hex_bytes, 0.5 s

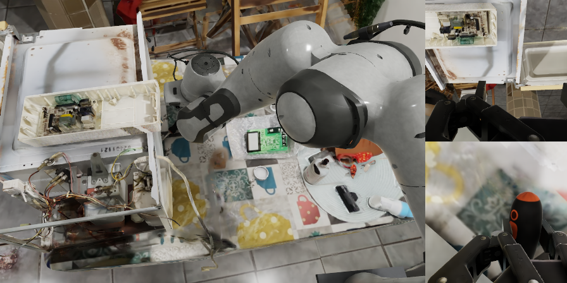R -58 884 537, -18 97 15, 75 24 -62, 37. L -416 322 251, -3 87 49, -100 2 -9, 89. Camera 904, 4 89 45, 100 -4 0

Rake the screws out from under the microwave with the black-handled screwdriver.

7F382F7F48078116C3FFE800800800800800800005
